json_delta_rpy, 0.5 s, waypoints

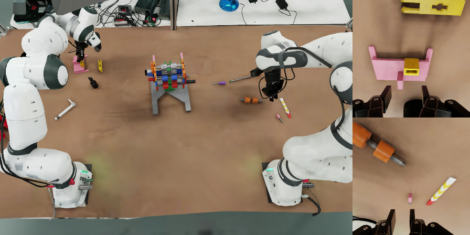R 385 -523 105, -52 -26 -81, 54 -84 -8, 27. L 685 581 87, -14 47 -87, -97 -25 2, 47. Camera -177 3 1172, 39 0 -92, -1 -100 0

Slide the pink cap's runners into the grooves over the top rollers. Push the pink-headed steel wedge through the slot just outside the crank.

{"right": {"position": {"x": -8.2, "y": -13.8, "z": -28.1}, "rotation": {"roll": -6.8, "pitch": 4.8, "yaw": -1.9}}, "left": {"position": {"x": 9.7, "y": 5.9, "z": 8.5}, "rotation": {"roll": 1.8, "pitch": -0.4, "yaw": -3.2}, "grip": 0.56}}
